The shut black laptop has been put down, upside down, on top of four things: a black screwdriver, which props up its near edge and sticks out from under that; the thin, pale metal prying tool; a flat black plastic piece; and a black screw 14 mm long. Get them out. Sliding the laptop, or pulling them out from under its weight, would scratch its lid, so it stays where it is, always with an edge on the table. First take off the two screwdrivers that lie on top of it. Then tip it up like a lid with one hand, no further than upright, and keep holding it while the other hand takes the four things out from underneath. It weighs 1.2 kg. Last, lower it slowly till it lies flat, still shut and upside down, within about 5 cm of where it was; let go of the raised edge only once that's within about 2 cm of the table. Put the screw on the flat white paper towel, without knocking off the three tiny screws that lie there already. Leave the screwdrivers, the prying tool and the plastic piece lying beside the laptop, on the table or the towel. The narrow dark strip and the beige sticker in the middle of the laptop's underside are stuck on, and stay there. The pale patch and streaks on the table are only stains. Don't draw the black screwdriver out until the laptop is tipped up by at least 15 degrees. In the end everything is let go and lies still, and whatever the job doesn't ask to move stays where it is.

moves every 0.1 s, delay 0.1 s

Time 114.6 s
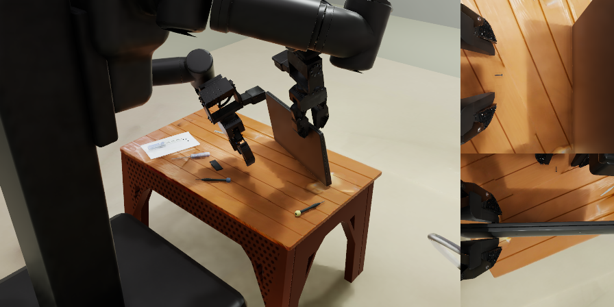C532 R556659536519593532587469539025e556564449 L512695554532594513539499408059e416616554

L503506501501498500500
L504506498
L503505497500498500500e504497505
L500503498e502497507
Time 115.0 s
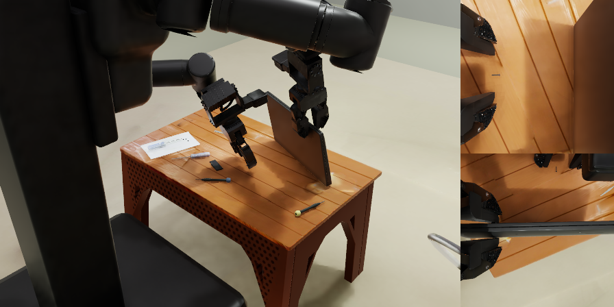C532 R556659536519593532587469539025e556564449 L513697553531594514542500409059e417615554

L500501503
L500500503
L500500502
hold
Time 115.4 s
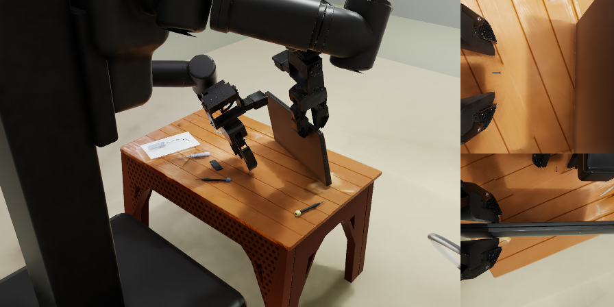C532 R556659536519593532587469539025e556564449 L513697554531594515542500409059e418614556

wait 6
L500502501499500500460
L501504502499500500460
L500503503500500500460
L500501501501500500466
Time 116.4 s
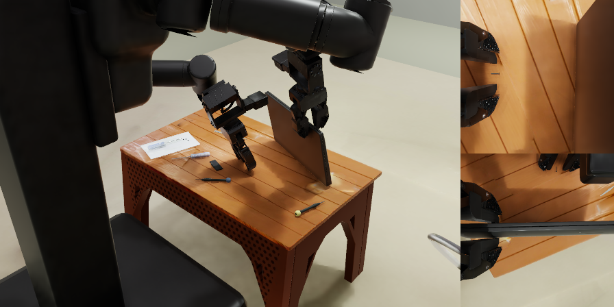C532 R556659536519593532587469539025e556564449 L513698555531594514542500409023e418614556

L499499500500500500478
L499499499500501501489e500498504
L499500498
hold
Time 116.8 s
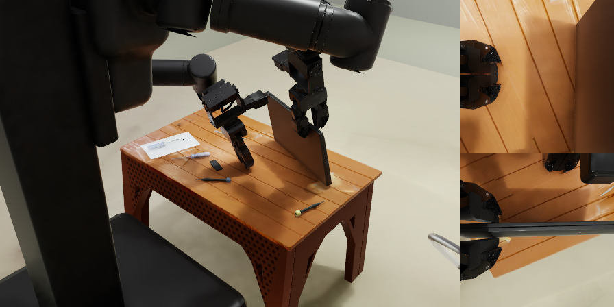C532 R556659536519593532587469539025e556564449 L513698554531594514541500409002e418614557

hold
hold
L496489499
L492478497
L492473495
